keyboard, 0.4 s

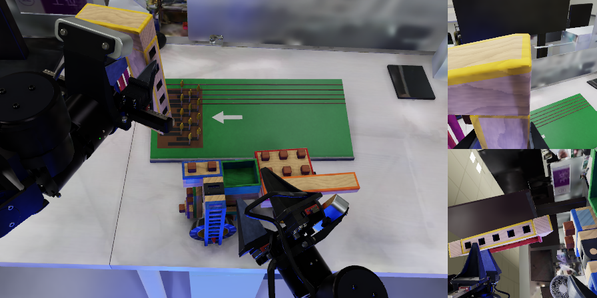R 62 472 259, -51 -15 85, -28 96 1, 87. L -92 348 371, 40 8 91, 92 2 -40, 32. Camera 701, 4 82 57, 100 -4 0

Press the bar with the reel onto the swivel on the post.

R> d41 f77 s5 k4 e10 l10 L> d13 f81 w34 k24 q1 j6 x32
